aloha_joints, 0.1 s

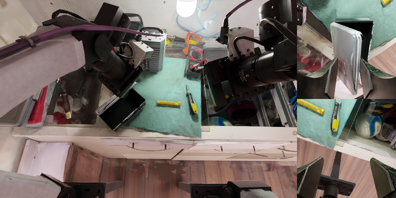R joints 2 73 67 -60 -7 -16, 258 -211 177, 38 13 -91, 33 -94 0, 86. L joints -24 97 75 -52 7 20, 304 84 116, 21 -23 -95, -71 -71 1, 40. Camera 59 -13 567, 43 2 -90, 1 -100 -2
[-0.419, 1.685, 1.308, -0.907, 0.123, 0.341, 0.45, 0.029, 1.282, 1.165, -1.053, -0.125, -0.285, 0.99]

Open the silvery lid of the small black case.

[-0.326, 1.783, 1.433, -1.039, 0.242, 0.447, 0.35, 0.029, 1.282, 1.165, -1.053, -0.125, -0.285, 1.00]
